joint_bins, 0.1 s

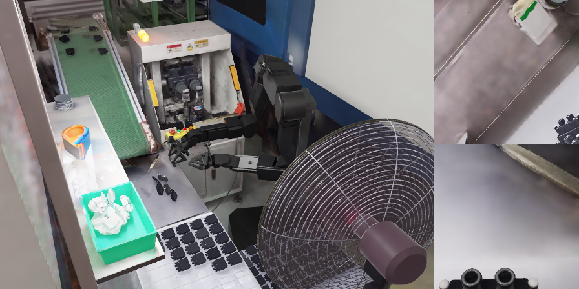R joints -14 3 10 -74 -6 6 40, 523 -137 -11, 72 19 -67, 25 -97 0, 78. L joints -4 7 -27 80 -60 35 -17, 423 47 96, 99 11 12, 16 -65 -74, 77. Camera 468 1565 1235, -9 -82 -56, -99 11 0

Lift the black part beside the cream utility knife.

128 128 128 128 128 128 128 136 128 128 128 128 128 128 128 194
